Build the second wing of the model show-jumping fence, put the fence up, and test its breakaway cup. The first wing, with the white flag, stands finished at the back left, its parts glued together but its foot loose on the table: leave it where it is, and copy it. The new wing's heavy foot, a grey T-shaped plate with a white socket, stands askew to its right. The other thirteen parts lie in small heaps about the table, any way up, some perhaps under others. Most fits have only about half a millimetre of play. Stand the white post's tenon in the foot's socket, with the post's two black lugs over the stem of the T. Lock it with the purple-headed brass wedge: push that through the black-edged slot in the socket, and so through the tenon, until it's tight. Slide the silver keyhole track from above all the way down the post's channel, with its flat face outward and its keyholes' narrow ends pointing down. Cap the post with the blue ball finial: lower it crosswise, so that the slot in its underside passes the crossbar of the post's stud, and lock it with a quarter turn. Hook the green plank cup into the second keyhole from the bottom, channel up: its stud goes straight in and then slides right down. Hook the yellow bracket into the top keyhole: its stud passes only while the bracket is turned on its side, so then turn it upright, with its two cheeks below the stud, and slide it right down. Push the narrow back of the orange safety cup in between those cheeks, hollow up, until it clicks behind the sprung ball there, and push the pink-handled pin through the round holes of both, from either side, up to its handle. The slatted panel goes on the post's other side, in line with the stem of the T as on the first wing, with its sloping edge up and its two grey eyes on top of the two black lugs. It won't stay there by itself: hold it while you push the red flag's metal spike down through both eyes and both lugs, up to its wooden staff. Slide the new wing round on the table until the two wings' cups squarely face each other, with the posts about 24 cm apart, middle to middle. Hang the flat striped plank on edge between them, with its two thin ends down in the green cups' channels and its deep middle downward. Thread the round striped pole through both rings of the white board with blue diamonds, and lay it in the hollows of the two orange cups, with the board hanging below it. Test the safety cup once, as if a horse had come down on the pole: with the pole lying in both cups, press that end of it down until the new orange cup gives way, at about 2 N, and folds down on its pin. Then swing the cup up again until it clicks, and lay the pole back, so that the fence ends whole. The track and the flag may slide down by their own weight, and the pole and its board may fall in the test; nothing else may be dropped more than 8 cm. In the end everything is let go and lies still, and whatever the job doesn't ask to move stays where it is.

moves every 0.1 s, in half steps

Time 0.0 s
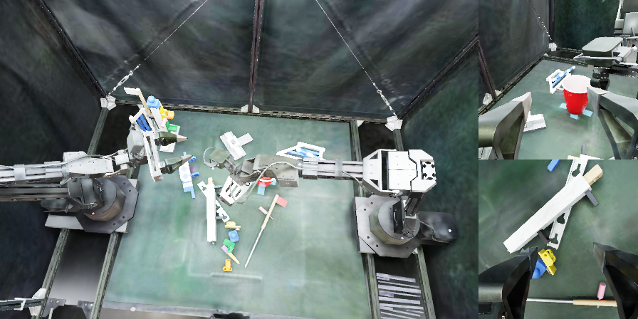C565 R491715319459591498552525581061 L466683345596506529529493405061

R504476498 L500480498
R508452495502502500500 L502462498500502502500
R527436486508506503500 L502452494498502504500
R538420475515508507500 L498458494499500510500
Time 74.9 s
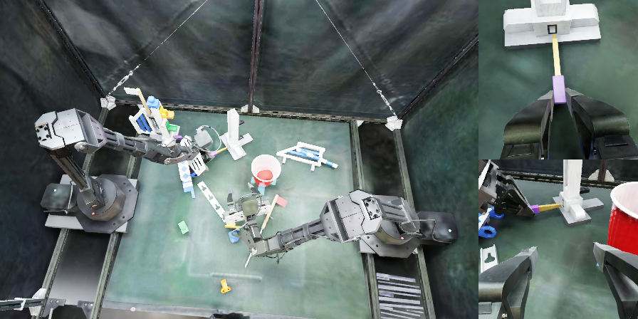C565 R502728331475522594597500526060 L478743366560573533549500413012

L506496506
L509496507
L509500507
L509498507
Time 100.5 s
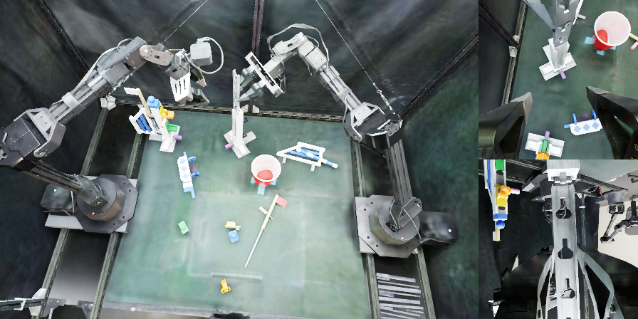C565 R498670378424549457550501413024 L479666378556583508515500401060

hold
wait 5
R500504498
R500506500
R498502498
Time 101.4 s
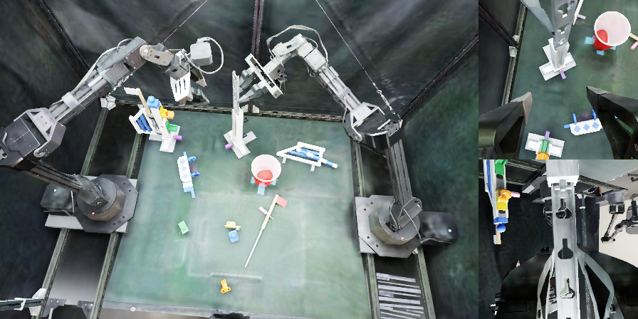C565 R498671378424549456550499413024 L479666378556583508515500401060

hold
R500496498
hold
R500498498
R500498498
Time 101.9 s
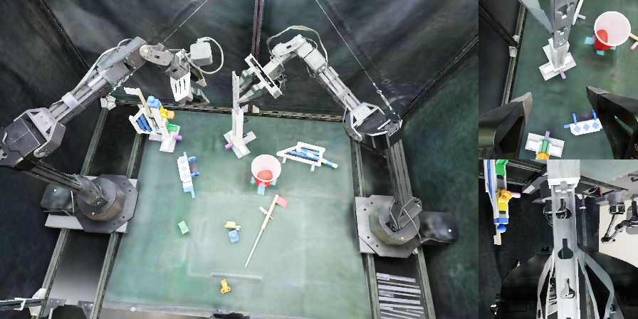C565 R498672378424549457550500413024 L479666378556583508515500401060

R500502498
R500502498
R502500498
R502498500
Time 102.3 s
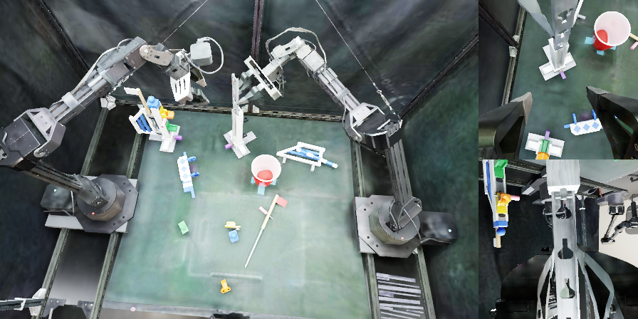C565 R498674378425549456550499413024 L479666378556583508515500401060

R502498500
R502496498
R502498498
R502490500
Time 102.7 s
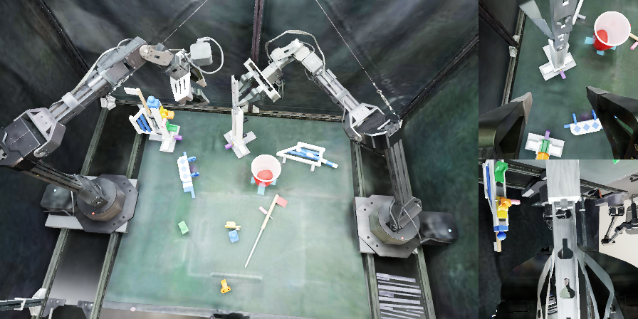C565 R498676378425549456550498413024 L479666378556583508515500401060

R502484496
R502486498
R502482496
R504482498
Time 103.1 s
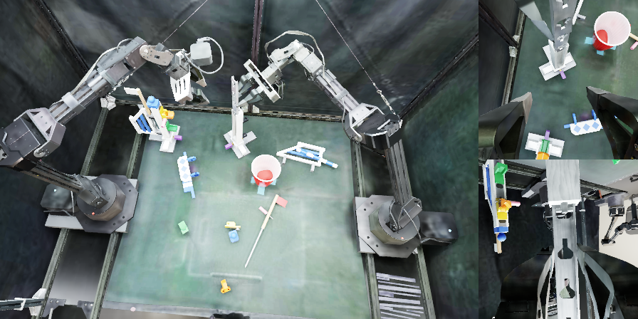C565 R497677378425549456550498413024 L479666378556583508515500401060

R504480498
R504480498
R502480496
R502488498
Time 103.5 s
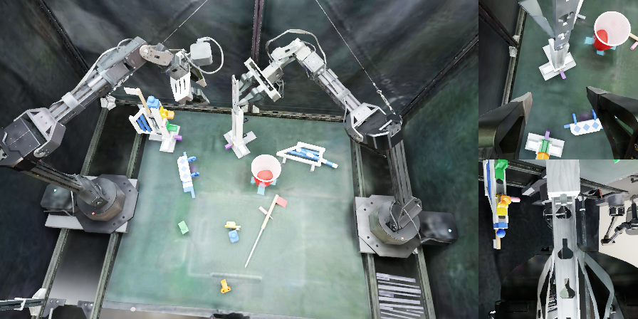C565 R498675378424549457550500413024 L479666378556583508515500401060

hold
hold
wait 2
R500514502
R502526504
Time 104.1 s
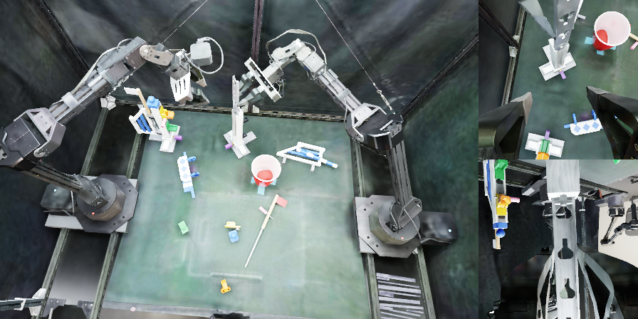C565 R498676377424549457550501413024 L479666378556583508515500401060

R502524504
R500524502498502502490
R500520502
R502520506
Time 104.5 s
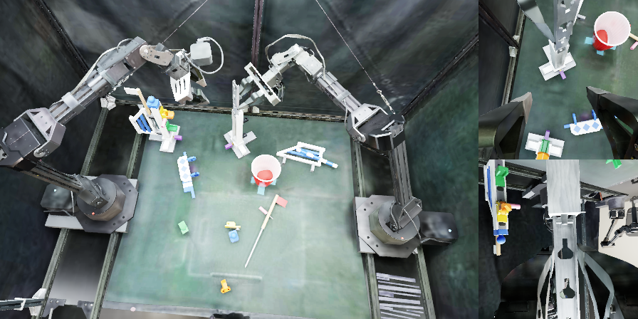C565 R498680377424549457550501413024 L479666378556583508515500401060

R502516502
R502512504
R502510506
R502512504
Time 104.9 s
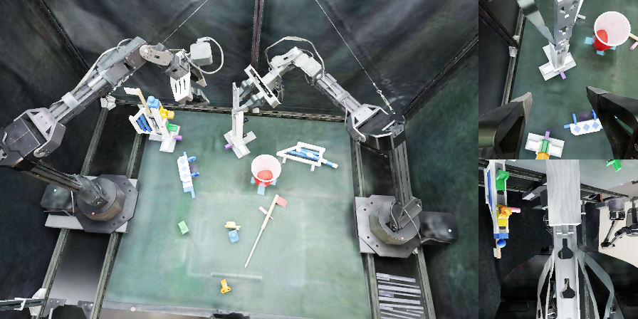C565 R498683377424548457550501413024 L479666378556583508515500401060

R502512504
R500508504
R502502502
R502502502498500500514
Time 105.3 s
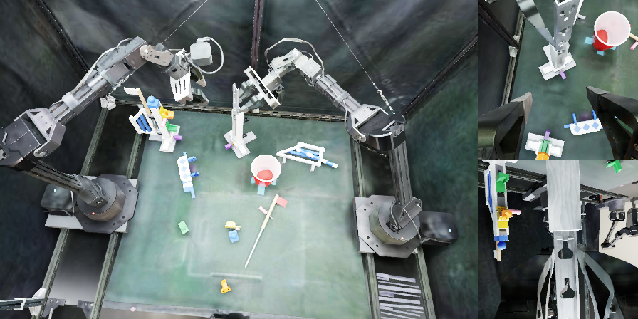C565 R498684377424548457550501413024 L479666378556583508515500401060

R502502504498500500514
R502500504498500500512
R502500504
R500500506
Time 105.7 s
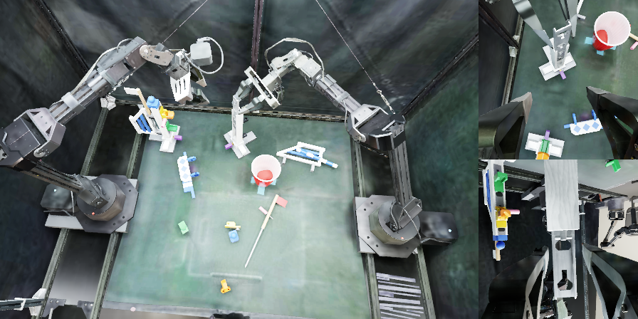C565 R498684377424548456550500413036 L479666378556583508515500401060

R500502506
R500502506
R500504504
R500504504
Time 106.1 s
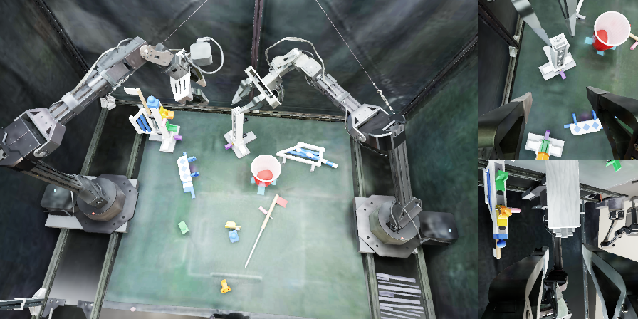C565 R498683377424548456550501413036 L479666378556583508515500401060

R500506502
R500506502
R498504500
R498504500
